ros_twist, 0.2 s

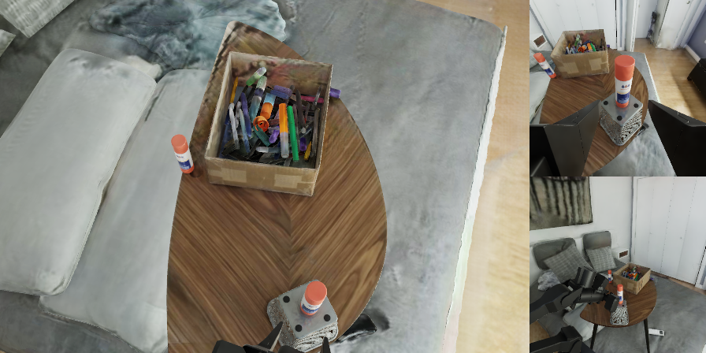R 227 -36 194, 86 -13 -50, -15 -99 0, 54. Camera 152 0 811, 43 7 -90, 17 -98 0

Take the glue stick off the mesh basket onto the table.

twist: {linear: {x: 0.053, y: -0.007, z: -0.019}, angular: {x: 0.00, y: 0.00, z: 0.01}}
gripper: {position: 0.055}
